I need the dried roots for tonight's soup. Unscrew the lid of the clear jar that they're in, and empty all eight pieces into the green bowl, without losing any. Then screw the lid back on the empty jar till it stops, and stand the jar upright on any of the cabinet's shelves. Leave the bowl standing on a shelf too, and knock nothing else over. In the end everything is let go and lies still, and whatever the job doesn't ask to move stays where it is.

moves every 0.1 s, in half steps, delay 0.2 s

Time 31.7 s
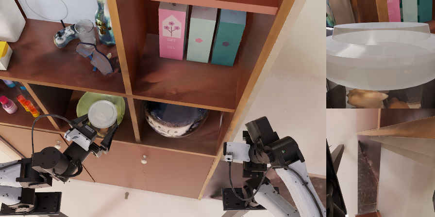C563 R568767341485595526508475597098 L464718350557495582581516444075

R500536476486530502500 L537594481499502522490
R498538473486530502500 L538594479499504520490
R500538476486528500500 L535590481499504520490
R500540472484526498500 L536594479499504520490
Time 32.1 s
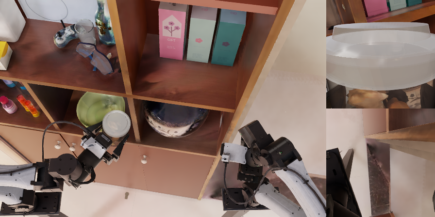C563 R566770337484596521517482597098 L470728348559500581579521442075

R499542469484526496500 L536592475497506518490
R500542472484526496500 L532590475497506518490
R503542470483528493500 L530594474498508516490
R503542468483526491500 L533594471498510516490
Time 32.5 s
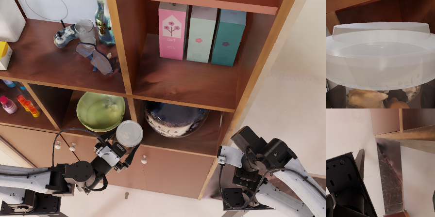C563 R564774333485598514525490596098 L478740345562506578575527439075

R501540468483524491500 L529592472498510516490
R493534467481520489500 L529594468497512518490
R487530464478516487500 L529594468498512516490
R485528463478514487500 L527592468498512516490
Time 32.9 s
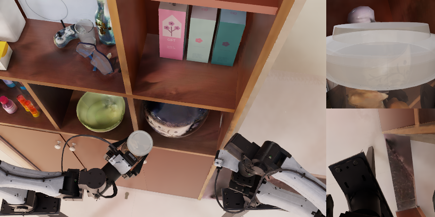C563 R563778328487599508531497595098 L484750342564510576571530436075

R466508469481504493500 L512572475500510514490
R447488474484494498500 L498546484499506510490
R434472480487488504500 L492526489499504506490
R427456491492486511500 L489524490
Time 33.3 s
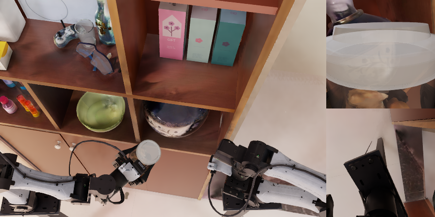C563 R558779323494600497530505595098 L488759339567514573566533433075

R428452497496482516500 L489524490
R425448501499478518500 L489524492
R445464500500480514500 L489522492
R445462504502478514500 L489524492
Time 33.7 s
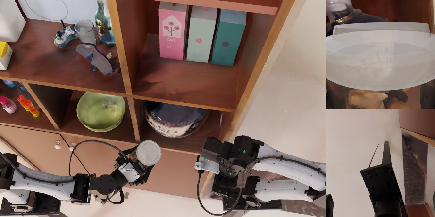C563 R545770322489599493521510597098 L488759339568514572566532432075

R441456505504476515500 L487522492
R428444507506472517500 L487522492
R447460504506476513500 L487522492
R448462506508478513500 L487522492
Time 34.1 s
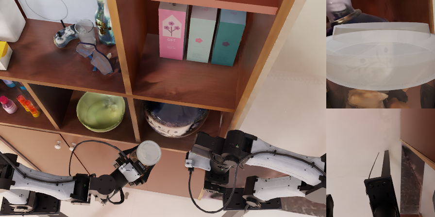C563 R537764324484598493513510599098 L488759339568514572566532432075

R446454508510478514500 L487524492
R433444512512478516500 L491518495
R452460511510482512500 L494508497
R455462513513482510500 L494504497
